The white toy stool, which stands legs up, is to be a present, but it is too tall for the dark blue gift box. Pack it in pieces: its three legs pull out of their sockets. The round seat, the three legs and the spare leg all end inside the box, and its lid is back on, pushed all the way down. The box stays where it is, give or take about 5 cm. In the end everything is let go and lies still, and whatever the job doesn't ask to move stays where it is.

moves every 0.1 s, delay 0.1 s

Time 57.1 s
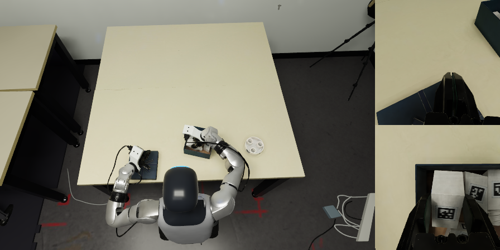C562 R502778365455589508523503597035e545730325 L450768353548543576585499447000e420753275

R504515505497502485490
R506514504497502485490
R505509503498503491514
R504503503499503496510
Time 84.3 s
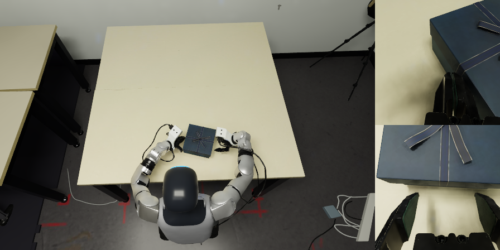C562 R533781367435575514520498598068e556735318 L493781376561555557571494430000e442753313

R508503499498503498500 L488504505500495503500
R505503499 L492503503499497502500
R503502499 L495501502
L498500501
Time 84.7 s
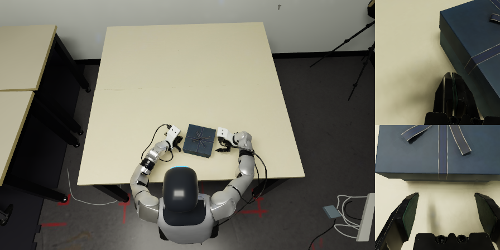C562 R535782367437576515522500597068e557735317 L490782377557557559574496432000e441753313

hold
hold
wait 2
R511490496 L495494501501500500515
R521480491 L489489502501500500515
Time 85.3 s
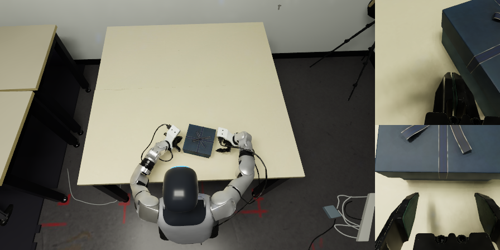C562 R536782367437576515523500597068e557735317 L489782377557558559574496433002e441753313

R528472489500500501492 L486485502500500500527
R525470489500499502492 L487485502500501499517
R515480494501499502495 L487485501499501499524
R506488499 L486485501500501499516
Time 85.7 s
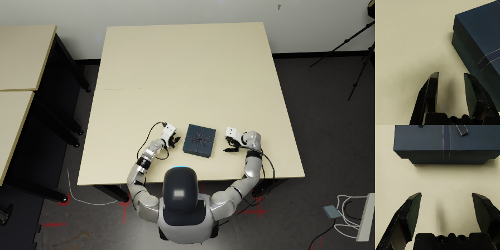C562 R545774363438577514523501597062e562731314 L484778378555558560575497434033e438751313

R499495501 L487485501500501499523
R499497501 L487485501500501499516
R499497501 L492490501499500499509
R499498501 L497495500
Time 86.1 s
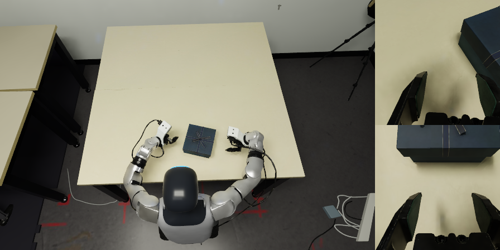C562 R546773363437577515523500597061e562730314 L478773379556558560575497433059e435748312

R499498501
hold
hold
hold
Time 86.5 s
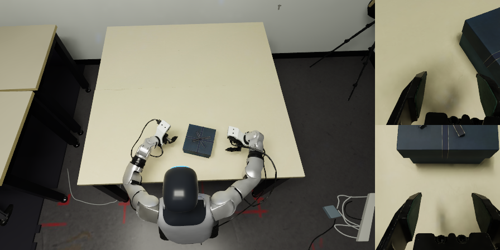C562 R546772363437576515523499597061e562730314 L478772379556558560575497434060e434747312

hold
hold
hold
hold
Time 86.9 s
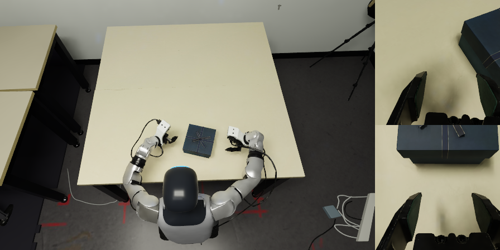C562 R546772363437576515523499597061e562730314 L478772379556558560575496433060e434747313

hold
hold
hold
hold
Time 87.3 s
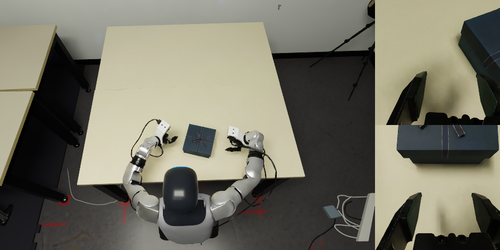C562 R546772363437576515523499597061e562730314 L478772379556557560575496433060e434747313

hold
hold
hold
hold
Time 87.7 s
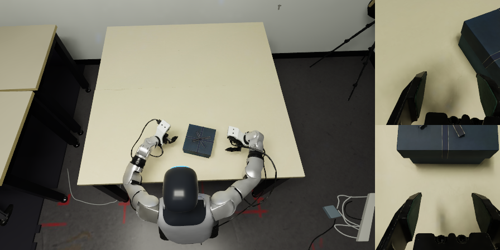C562 R546772363437576515523499597061e562730314 L478772379556557560574496433060e434747313

done
